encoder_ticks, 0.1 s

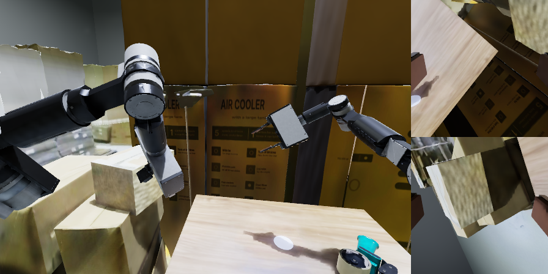R joints 9 85 93 -6 50 85 37, 866 -203 432, 33 77 -54, -44 -38 -81, 74. L joints -29 96 -18 -75 110 -109 -18, 590 113 393, 68 8 -73, 60 52 61, 74. Torso joints 491. Base. Camera 111 0 623, 97 1 -23, 1 -100 0
2150,3012,3107,1976,2615,3010,2470,74,1717,3144,1844,1191,3296,805,1840,74,491,0,0,2048

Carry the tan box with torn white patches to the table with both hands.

2150,3012,3107,1976,2616,3010,2470,74,1717,3144,1844,1191,3296,805,1840,74,491,10,-1,2059
